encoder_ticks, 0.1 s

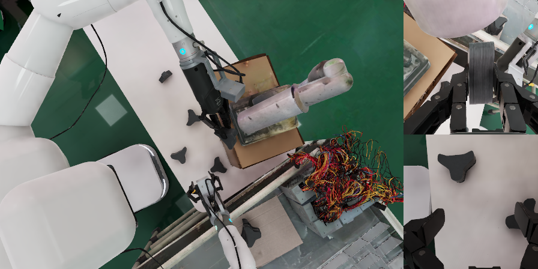R joints 101 -45 -105 65 -47 -60 0, 346 -123 192, -7 58 -81, 100 3 -7, 77. L joints -130 58 106 -42 23 80 -46, 483 -2 502, 8 -81 -58, -80 -41 45, 25. Camera 390 -27 1220, 3 7 -100, 92 -40 0
3198,1540,849,2786,1510,1361,2046,77,571,2712,3255,1568,2313,2958,1527,25

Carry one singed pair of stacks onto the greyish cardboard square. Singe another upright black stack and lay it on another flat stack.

3133,1510,848,2822,1498,1448,2038,78,501,2758,3315,1584,2320,2982,1327,0
